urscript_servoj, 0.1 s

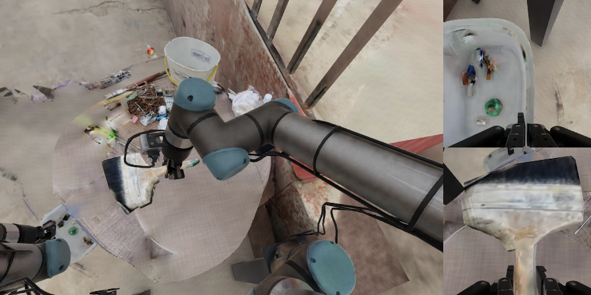R joints 109 -94 123 -123 -76 105, 346 27 159, -2 26 -97, 100 8 1, 30. L joints 97 -71 156 -179 -97 -28, 276 433 -69, 8 -11 -99, -57 81 -14, 5. Camera 70 13 760, 46 -23 -86, -25 -96 12
servoj([1.8949, -1.6349, 2.1462, -2.1491, -1.3231, 1.8248]) # right
rq_move(167) # right
servoj([1.6877, -1.2395, 2.7228, -3.1190, -1.6947, -0.4946]) # left
rq_move(242) # left

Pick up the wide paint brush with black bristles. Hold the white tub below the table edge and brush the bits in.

servoj([1.7228, -1.8056, 2.1906, -2.0017, -1.2667, 1.7328]) # right
rq_move(255) # right
rq_move(255) # left
